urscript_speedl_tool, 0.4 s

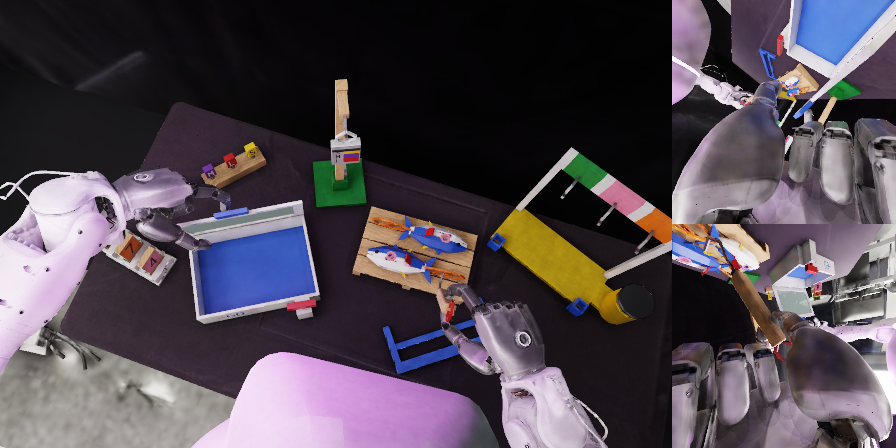R 180 814 149, -52 67 53, -26 47 -85, 17, tips -48 -81 193, -46 -107 194, -27 -77 97, -7 -80 91, 11 -88 81. L -209 794 280, 51 83 -21, 34 3 94, 57, tips -55 62 196, -54 129 197, -27 77 97, -6 80 92, 12 87 83. Camera 1032, 0 94 34, 100 0 0

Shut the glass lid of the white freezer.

speedl(in_tool([0.000, 0.000, 0.000, 0.00, 0.00, 0.00]), a=5) # right
rq_move(255) # right
set_thumb([0.000, 0.000, 0.000]) # right
set_index([0.000, 0.000, 0.000]) # right
set_middle([0.000, 0.000, 0.000]) # right
set_ring([0.000, 0.000, 0.000]) # right
set_little([0.000, 0.000, 0.000]) # right
speedl(in_tool([-0.014, -0.043, 0.023, 0.04, 0.02, 0.01]), a=5) # left
rq_move(98) # left
set_thumb([0.000, 0.000, 0.000]) # left
set_index([0.000, 0.000, 0.000]) # left
set_middle([0.000, 0.000, 0.000]) # left
set_ring([0.000, 0.000, 0.000]) # left
set_little([0.000, 0.000, 0.000]) # left
